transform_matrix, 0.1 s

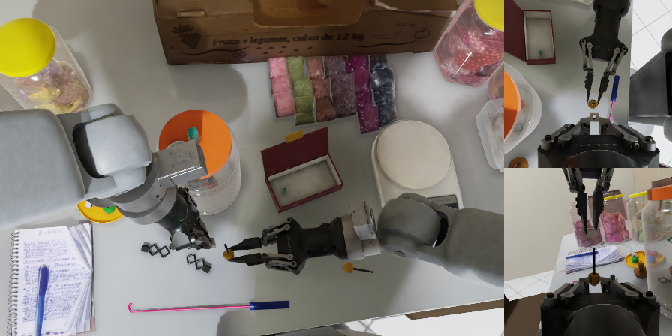R 245 59 113, 7 97 -23, 97 -12 -20, 17. L 260 96 183, -20 -29 -94, -97 -6 23, 13. Camera 100 53 980, 32 -6 -95, -17 -99 0
right matrix: 0.224 0.972 0.066 0.245 0.214 -0.115 0.970 0.059 0.951 -0.204 -0.234 0.113; gripper: 0.017
left matrix: 0.120 -0.972 -0.203 0.260 -0.956 -0.058 -0.288 0.096 0.268 0.228 -0.936 0.183; gripper: 0.013

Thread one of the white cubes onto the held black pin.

right matrix: 0.225 0.972 0.067 0.245 0.215 -0.116 0.970 0.059 0.950 -0.204 -0.235 0.113; gripper: 0.002
left matrix: 0.119 -0.972 -0.203 0.260 -0.956 -0.057 -0.286 0.095 0.267 0.228 -0.936 0.182; gripper: 0.000
